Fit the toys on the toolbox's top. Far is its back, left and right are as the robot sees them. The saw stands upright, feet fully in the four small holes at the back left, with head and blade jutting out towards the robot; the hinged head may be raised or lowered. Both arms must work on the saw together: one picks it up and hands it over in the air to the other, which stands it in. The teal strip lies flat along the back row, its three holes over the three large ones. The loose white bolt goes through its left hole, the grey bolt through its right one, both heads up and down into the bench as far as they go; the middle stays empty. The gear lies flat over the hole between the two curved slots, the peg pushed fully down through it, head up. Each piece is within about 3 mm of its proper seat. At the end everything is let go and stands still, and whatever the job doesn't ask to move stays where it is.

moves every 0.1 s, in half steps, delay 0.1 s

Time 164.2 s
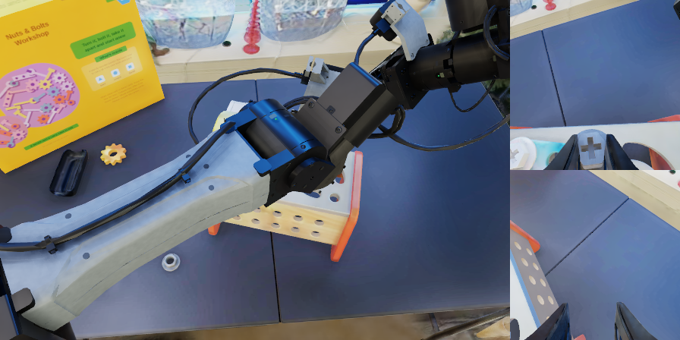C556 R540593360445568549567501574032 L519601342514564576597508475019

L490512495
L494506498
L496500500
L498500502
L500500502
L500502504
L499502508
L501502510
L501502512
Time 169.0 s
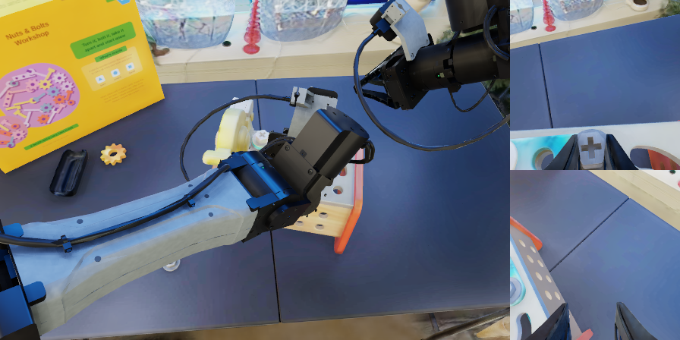C556 R540593360445568549567501574032 L518609346519551584597501478018

L493470485
L497474492
L500484494
L502496496
L504506496
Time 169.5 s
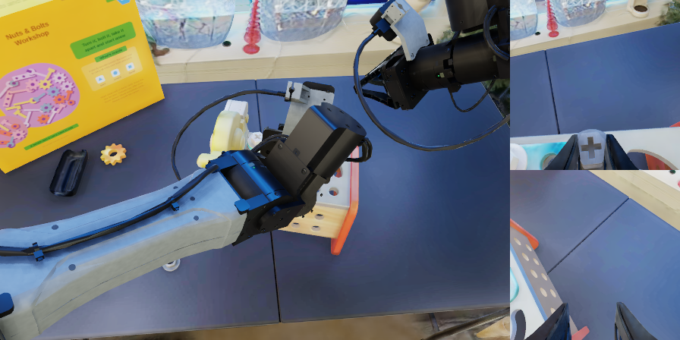C556 R540593360445568549567501574032 L516605345518548586598501478018

L504508496
L504508496
L504508496
L504506496
L504506496
L504506498
L504506498
L502506498
L502506498
L504506498
L502504498
L504504498
L502504498
L502504498
L502504498
L502502498
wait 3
L502506500
L502510498
L500518498
L500520500
L500516500
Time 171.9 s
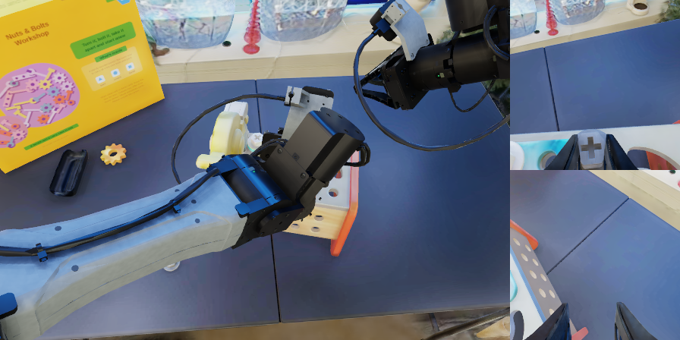C556 R540593360445568549567501574032 L516607344519549585597502478018

L500514500
L502516500
L502512502
L502512502
L502512502
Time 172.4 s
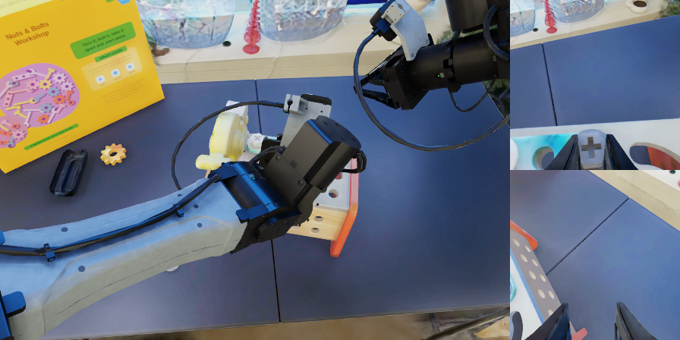C556 R540593360445568549567501574032 L516610344519549585597502477018

L502510502
L502508502
L502506502
L502506502
L502506504
L500506504
L500506504
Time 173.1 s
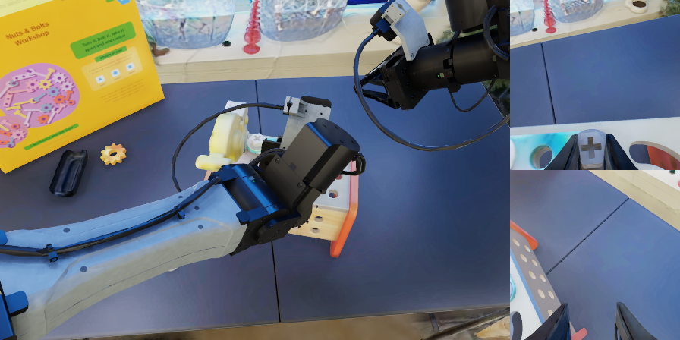C556 R540593360445568549567501574032 L517610343520549585597501477018

L500506504
L498506504
L498506504
L498506504
L498506504
L498504502
L498504502
L498504502
L498504502
L498502502
L498502502
L498504502
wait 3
L498502502500498500514
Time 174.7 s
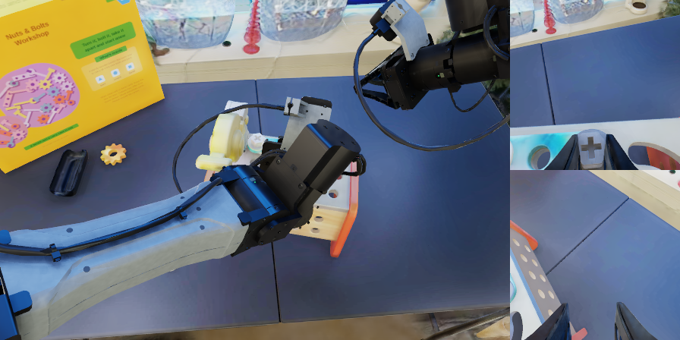C556 R540593360445568549567501574032 L517610344519548585597501477018

L498502502500500500514
L498502500500500500510
L500492498
L500492498
L500492498
L500486494
L501480488
L498462480
L496444472
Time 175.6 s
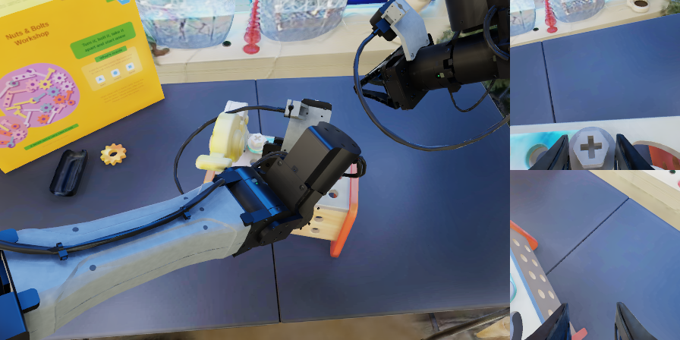C556 R540593360445568549567501574032 L517612344518549585597502478031

L499414484503500492536
L506390500507498487536
L513350535516496475517
L515330557519494469500
L502338574518492471500
